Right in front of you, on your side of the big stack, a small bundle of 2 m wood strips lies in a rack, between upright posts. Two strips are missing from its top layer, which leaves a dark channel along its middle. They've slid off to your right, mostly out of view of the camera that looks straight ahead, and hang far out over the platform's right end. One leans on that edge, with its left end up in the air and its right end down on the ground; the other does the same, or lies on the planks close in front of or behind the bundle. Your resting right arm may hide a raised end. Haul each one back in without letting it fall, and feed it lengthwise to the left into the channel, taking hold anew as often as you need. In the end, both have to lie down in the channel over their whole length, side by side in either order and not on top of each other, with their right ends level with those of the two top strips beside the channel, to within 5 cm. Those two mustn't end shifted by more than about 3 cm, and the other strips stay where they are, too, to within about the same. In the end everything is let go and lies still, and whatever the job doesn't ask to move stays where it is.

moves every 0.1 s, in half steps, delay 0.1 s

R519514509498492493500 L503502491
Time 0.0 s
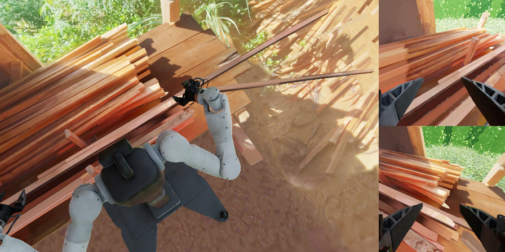C571 R481817404431557545553497585079e539809306 L299815277495558581600501505080e375800201

R539526517497486486500 L504506481500496500500
R565548530495478473500 L506510467500492500500
R583560540493470466500 L510510463500492500500e539486485
R595568545490466464500 L514512456500490500500e546478480
R598572548490464461500 L515516446497488500500
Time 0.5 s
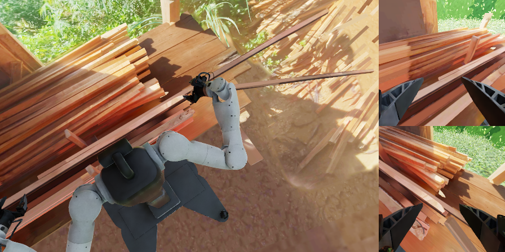C571 R496827411437571530534491593079e545798316 L301817271491557581599501510080e380799199

R598572548492464459500 L515516443499488499500
R596570549492464462500 L517516444500490500500
R594568549492464462500 L515516443500490500500e551474487
R595566551492464459500 L514516442500488500500e549466486
R595566551492464459500 L514520439496486499500
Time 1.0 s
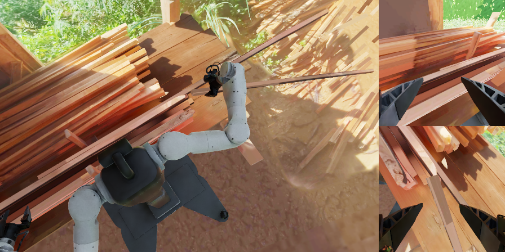C571 R522846423459591508498491600079e546785339 L305821257483557580598501519080e393796196

R595566551492464462500 L514516442499486499500
R592562551493466463500 L512514449500490500500
R589558548493468463500 L511512456500492500500e531480496
R569546537493474469500 L509508467500492500500e524474495
R550534528495480476500 L508512471499494499500
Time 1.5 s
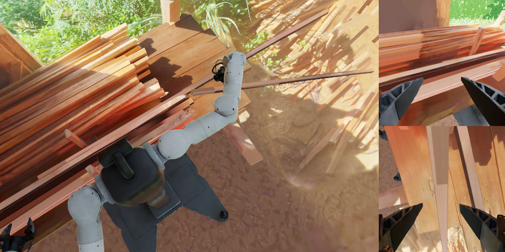C571 R547862435490599495466502594079e536777363 L308824244476558578596502529080e402793195

R525518515497490486500 L504506484
R509506503497498494500 L503502494
hold
R504500498
hold
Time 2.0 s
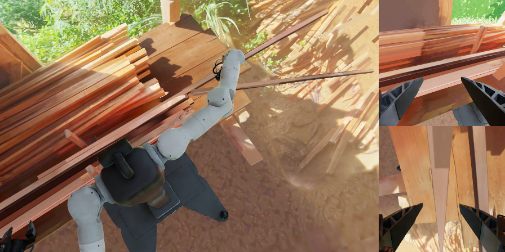C571 R551865437498600492460506592079e530776370 L308825241474558577595501531080e404792195

hold
R494520495499500499476
R487538491499500499476
R480546487500500500488
R481546485
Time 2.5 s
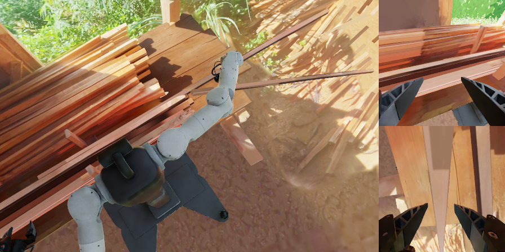C571 R549870437498600493461506592056e529777370 L309825241475558577595501530080e404791195

R493528488
R500510492
hold
hold
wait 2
R500500500500500500460
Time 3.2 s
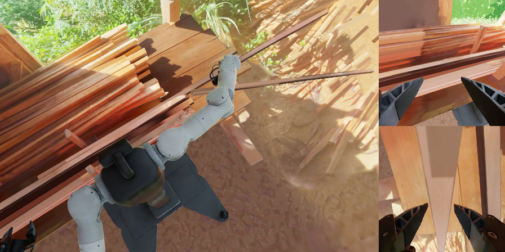C571 R548875435498600493461506592056e530777370 L309825241475558577595501530080e404791195

R500500500500500500460
R500500500500500500460
R500500500499500499469
R500500500499500499469
R500500500500500500469
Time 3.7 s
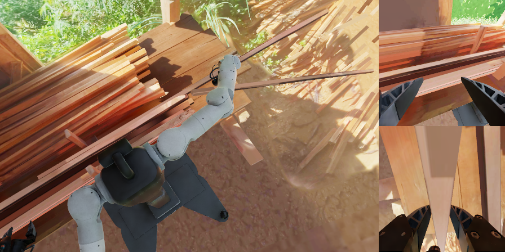C571 R548875435498600492461506592031e530777370 L309825241475558577595501530080e404791195

hold
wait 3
R497480506
R496462513499500504490
R490432531500502508490
R489412539500502506490
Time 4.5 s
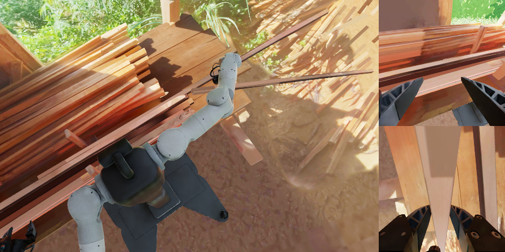C571 R548870436497599490461508592031e529777370 L309825241475558577595501530080e404791195

R482400543502500507490
R477398542502500510490
R466398537503500511490
R457398531502500510490e465446525
R447400524503500511490e469420515
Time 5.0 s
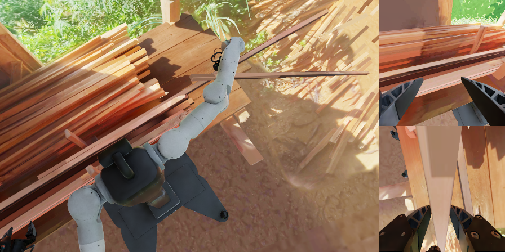C571 R544848441491599487461508592031e525772375 L309825241475558577595501530080e404791195

R440376523504502507490e468394508
R421362517507502510490e485384486
R410358506507502510490e496384469
R399374493509502511490e510394452
R398398486510500510490
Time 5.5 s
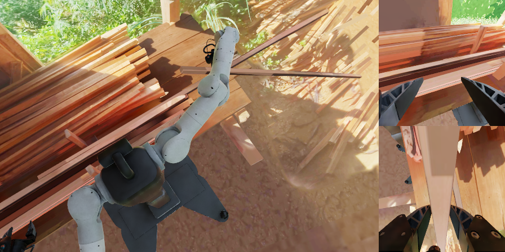C571 R529829440485598485462509592031e521755374 L309825241475558577595501530080e404791195

R400426478509500508490
R401442474507500507490
R404454468504498507490e487434464
R404460465503498506490e478432465
R408464461
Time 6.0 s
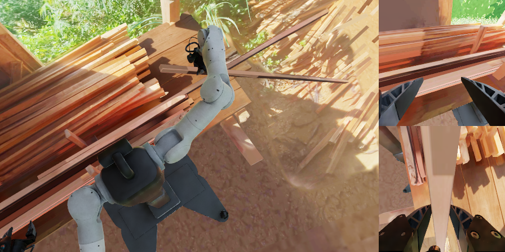C571 R504817432479597487464504593031e523739363 L309825241475558577595501530080e404791195

R409466459504500501490
R409466459
R408466461503500503490
R408460463502500504490
R410456465502500504490
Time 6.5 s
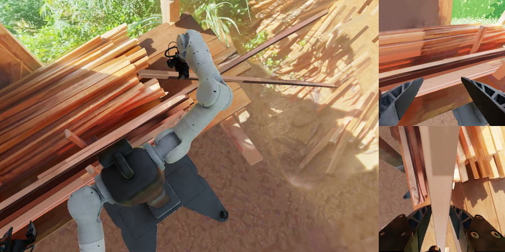C571 R480811421477597488465503594031e519728356 L309825241475558577595501530080e404791195

R413446470504500504490e471464478
R418440473503500503490e468464481
R429432483503500503490
R437432485
R444432489502500504490
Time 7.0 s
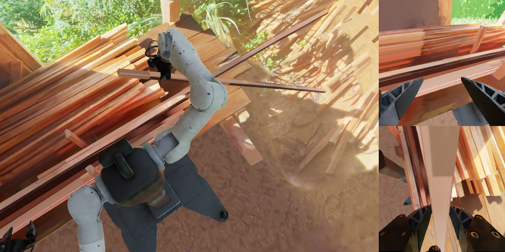C571 R460797414474596489466502594031e513721353 L309825241475558577595501530080e404791195

R444434489
R442444486500500506490
R437454482
R435474472500498506490
R432492464500496506490
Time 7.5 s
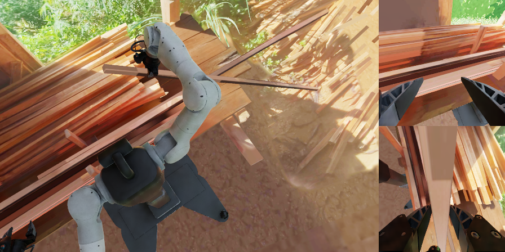C571 R446785411471595489467500594031e507717351 L309825241475558577595501530080e404791195

R433506454499494504490
R436510451499494504490
R442514448497494506490
R443518447496494504490
R447520445497492503490
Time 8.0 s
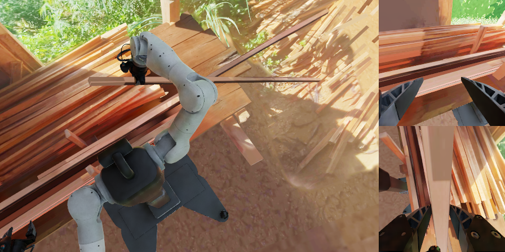C571 R431788400468594488464500593031e504715350 L309825241475558577595501530080e404791195

R449522444499492504490
R450524442499492504490
R451526438497492503490
R452526434496492504490e500506511
R455526431496492504490e503508514
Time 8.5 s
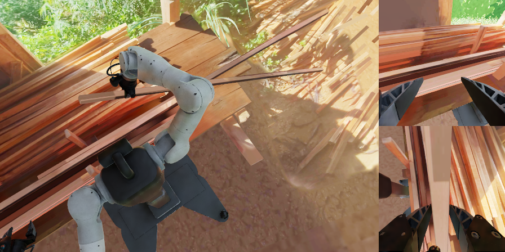C571 R419795386467593485459500591031e501714350 L309825241475558577595501530080e404791195

R457528429496492507490
R458530428497492506490
R459530426496492504490
R461532425496490504490
R459538426496490504490
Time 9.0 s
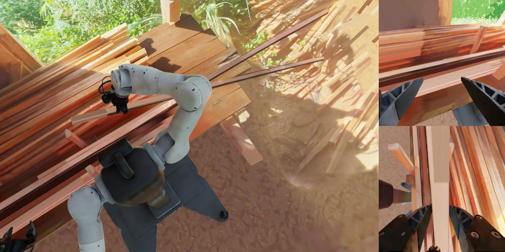C571 R409803369464592482453499589031e499714353 L309825241475558577595501530080e404791195

R458540425496492504490
R458544425496494504490e460504528
R458546425494492503490e452508531
R451550427494494503490
R444554431496494504490
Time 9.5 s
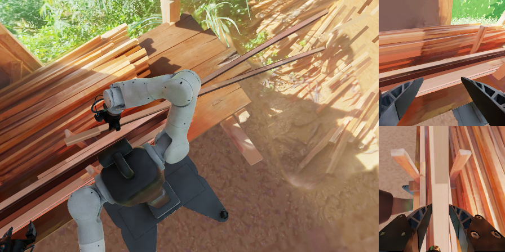C571 R398814352462590478449499586031e489715358 L309825241475558577595501530080e404791195

R446554441494494503490
R443552450494498503490
R444542461496500504490e427524528
R454536465494498503490e439528528
R461528472494498503490
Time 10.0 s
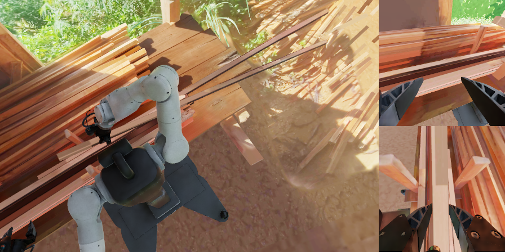C571 R384826340459588476447499585031e470718363 L309825241475558577595501530080e404791195

R462522476
R474510484
R487500491
R491496495
R493496496
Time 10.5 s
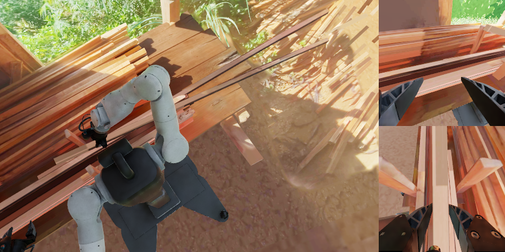C571 R380830337459588474447500585031e463720365 L309825241475558577595501530080e404791195

R493496496
R493494496
R493494496
R493496496
R493496496499500504539
R493496496499500504539
R497498497499500501532
R499500499500500500512
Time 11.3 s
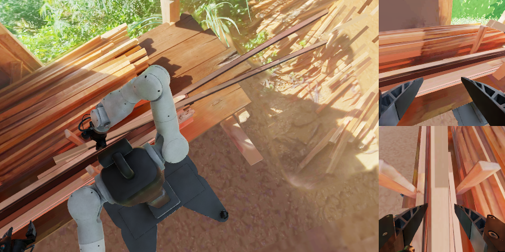C571 R379829336458587474447500585062e463720365 L309825241475558577595501530080e404791195

hold
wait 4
R509476505
R516452512
R544446533500500500500
R568454550503500500500
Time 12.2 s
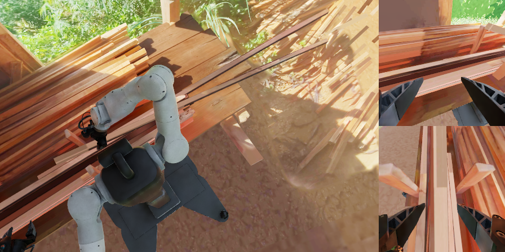C571 R382824338459587473446501584069e469719364 L309825241475558577595501530080e404791195

R590484565506502497500
R601508570504502496500e614526519
R608522569503502494500e617540522
R606522566501502496500
R606520566503502497500
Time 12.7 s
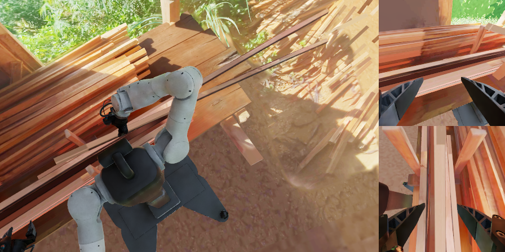C571 R408826355465591477446501584069e495722366 L309825241475558577595501530080e404791195

R603518569504502498500
R603518569504502498500e601548480
R601520570506502497500e590546474
R596518570504502498500
R599518573506502497500
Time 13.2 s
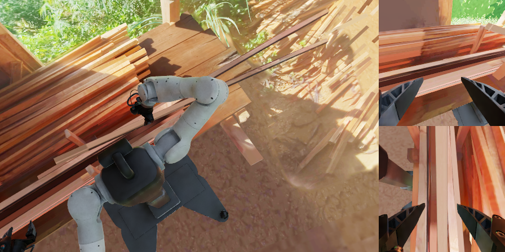C571 R438834373471594480446501584069e517731361 L309825241475558577595501530080e404791195

R603520577507502496500
R606522577508502494500e529508475
R607524576507502493500e522510482
R604526573505500494500
R609530571505502494500
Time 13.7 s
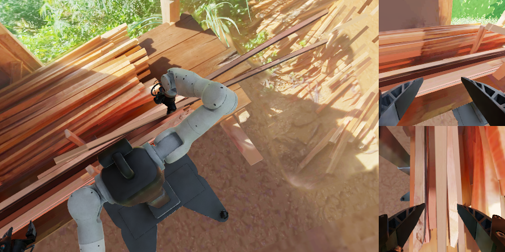C571 R466841392476596484446500584069e525733355 L309825241475558577595501530080e404791195

R611532568504502493500
R611534568505502491500
R611538566504502493500
R611542563504502493500
R613544564504502493500
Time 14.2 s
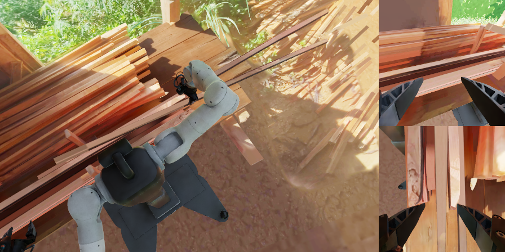C571 R495849410482598489446499584069e527738358 L309825241475558577595501530080e404791195

R610548561504502493500
R608554560503502491500
R601558556501502493500
R595562553501502496500
R573554539500502497500
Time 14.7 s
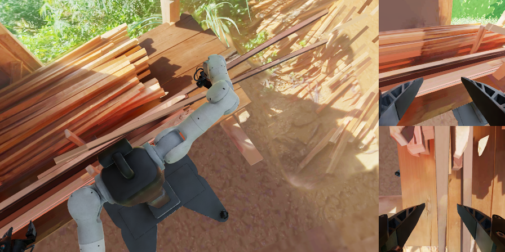C571 R523860428490599494446499584069e530752364 L309825241475558577595501530080e404791195

R555546524500502497500
R524528509
R506514497
R500504497
hold
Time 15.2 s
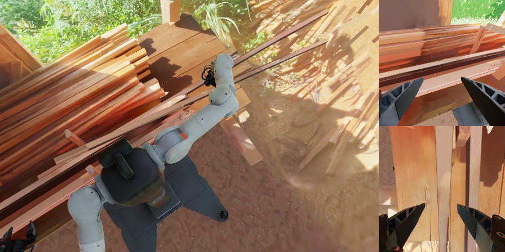C571 R532867432491599495447500585069e532765366 L309825241475558577595501530080e404791195

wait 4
R503510511500498500487
R506522522500498500487
R496542510499502501493
R486554495
R481546494
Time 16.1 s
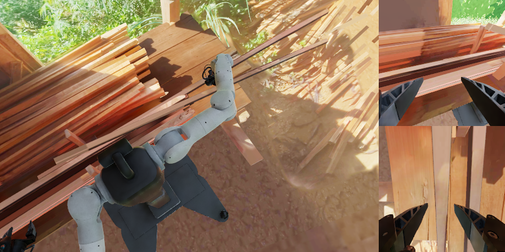C571 R534872435493600494446501584056e533775366 L309825241475558577595501530080e404791195

R483538495
R489522498
R493508502
R497500503
R497498503
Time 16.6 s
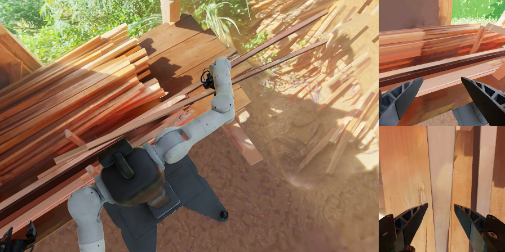C571 R532878434492599494446501584056e534782365 L309825241475558577595501530080e404791195

hold
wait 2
R499498501501498501460
R499500501501498501460
R503500497499500499460
R499500499500500500469
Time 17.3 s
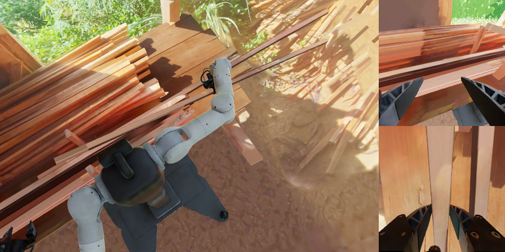C571 R531878434491599495446500584031e534782365 L309825241475558577595501530080e404791195

R499502499499500501469
R500502500499500501469
hold
hold
hold
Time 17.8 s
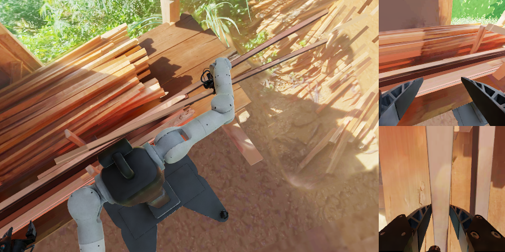C571 R532878434491599494446501584031e533781365 L309825241475558577595501530080e404791195

hold
R480490487
R461478474499500504490
R449466455493494504490
R450458451492494503490
R435446453493494504490
R425440457496496507490
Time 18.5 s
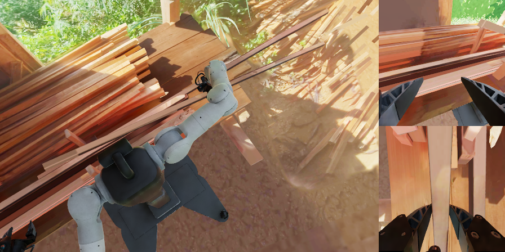C571 R520873424486598490446501584031e530761367 L309825241475558577595501530080e404791195

R417436458497496509490
R414436455497496509490
R409440454497496509490
R408446452497496509490
R403454448496496510490
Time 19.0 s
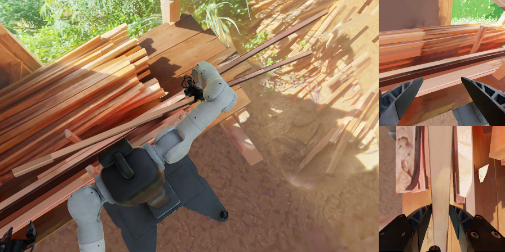C571 R499860410480597485446501584031e526744364 L309825241475558577595501530080e404791195

R403460448496496510490
R399466447498496511490
R398472445499496510490
R396478444497496509490
R398482445496496510490
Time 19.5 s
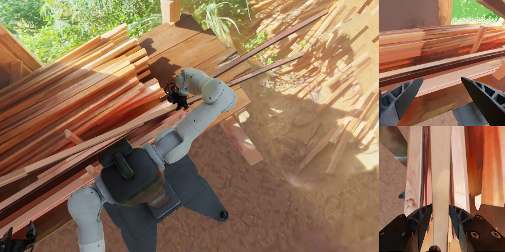C571 R475853396473595482445501584031e525738361 L309825241475558577595501530080e404791195

R398492443496496510490
R397498437495496509490
R397496431495496509490
R397492431495496509490
R399494430493496507490
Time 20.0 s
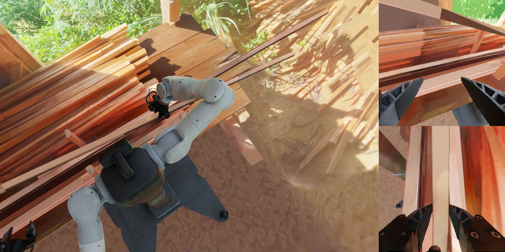C571 R450852382469593480445499583031e524743366 L309825241475558577595501530080e404791195

R401498427492496509490
R405508423492496506490
R411516419492496503490
R417524419492496500490e407506561
R421528421493494499490e397508557
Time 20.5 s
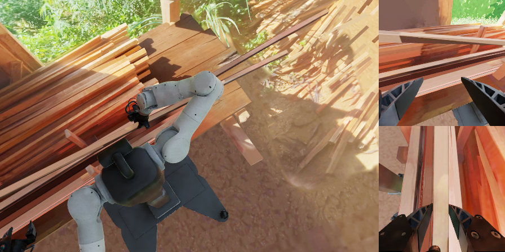C571 R423851367463590478445498583031e513750378 L309825241475558577595501530080e404791195

R422528425494494500490
R425528430496496499490
R432526441
R435524447497496503490
R442522454
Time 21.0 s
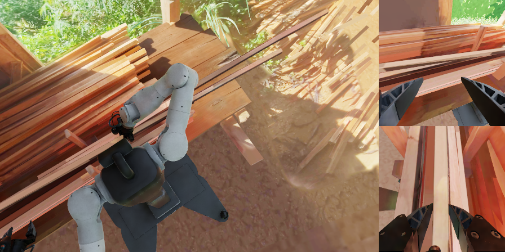C571 R404858351463590476444500583031e487753388 L309825241475558577595501530080e404791195

R445518459
R454514468
R461510474
R474502487
R484496496
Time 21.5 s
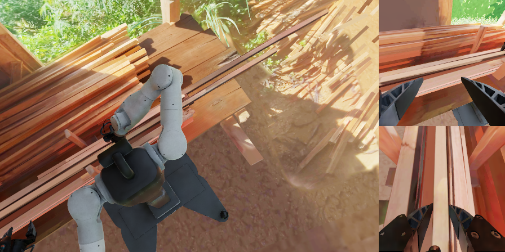C571 R394863343464590475444500583031e472758390 L309825241475558577595501530080e404791195

R489492500
R490492502
R490492502
R492492500
R492494500
R493496502
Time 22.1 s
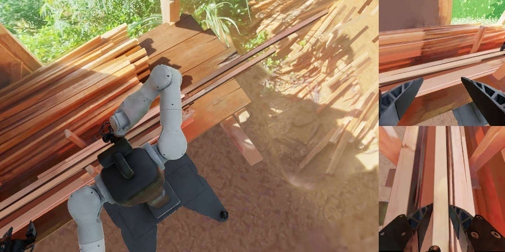C571 R393863343463589474443500582031e471758390 L309825241475558577595501530080e404791195

R496496502
hold
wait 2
R500500500500502500514
R500500500500502500507
hold
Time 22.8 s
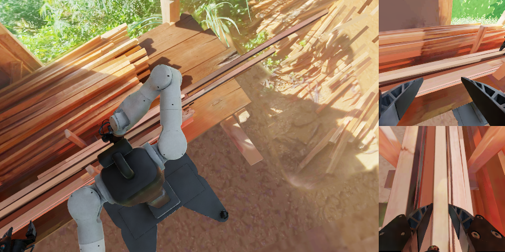C571 R392862343462589474444499583036e471758390 L309825241475558577595501530080e404791195

R506506500
R506504500
R504504501
hold
hold
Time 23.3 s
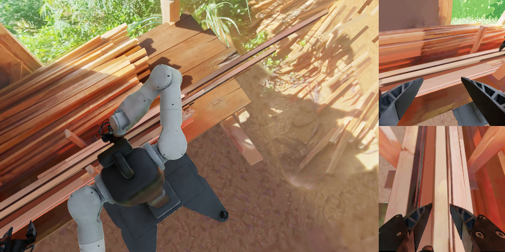C571 R393862343462589475444500583038e472758390 L309825241475558577595501530080e404791195

hold
R507478504
R515456511
R534442529501500499500
R552438546
R576460568506502500500
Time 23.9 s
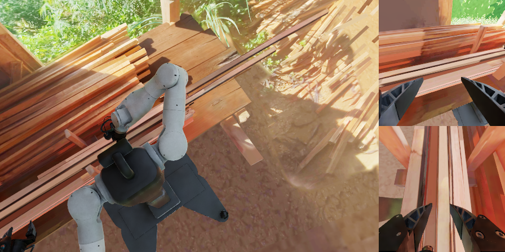C571 R399855345465590473443502582038e481753389 L309825241475558577595501530080e404791195

R592484580508502497500
R599494579507504496500
R596492579506504497500
R593490579506504497500
R590490582507504498500e622556439
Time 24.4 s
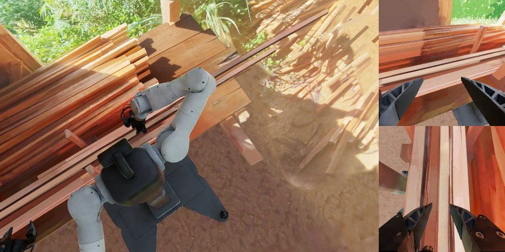C571 R426854363472593477442502582038e510752380 L309825241475558577595501530080e404791195

R589490583508504500500e621586429
R583490581507506501500
R574484585507504504500
R585480599511500502500
R606478612515502495500e497402459
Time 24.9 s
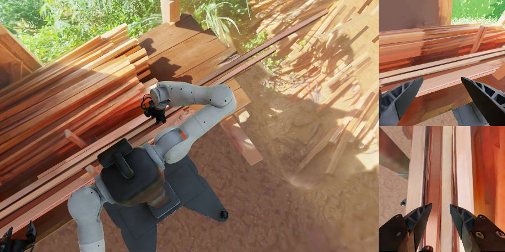C571 R452856379476595478442504582038e531760366 L309825241475558577595501530080e404791195

R611484604515504490500
R609494588511502491500
R610498584508500491500
R610498581508502491500
R607500578508502491500
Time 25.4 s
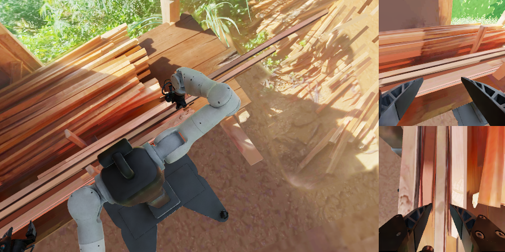C571 R479855402482597487442500582038e530746360 L309825241475558577595501530080e404791195

R603500574507502490500
R600502569505502491500
R575504551503502494500
R555504538501502496500
R526504519
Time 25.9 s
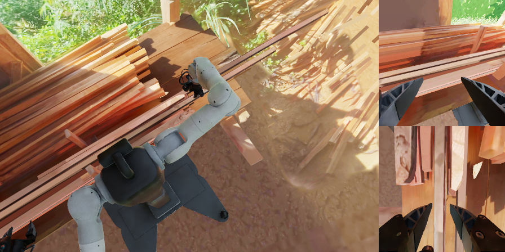C571 R502855419488599491443500582038e530747361 L309825241475558577595501530080e404791195

R509502505
hold
hold
hold
R501520499501500499518
R503542497501500499518
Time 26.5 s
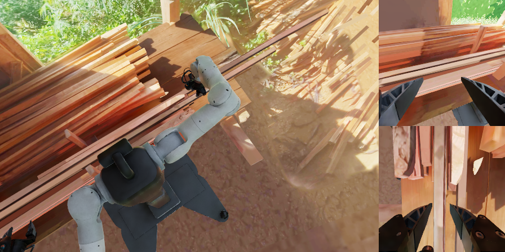C571 R505856420489599492443500582042e531749362 L309825241475558577595501530080e404791195

R500554492499500501510
R500556492
R500534494
R498512496
hold
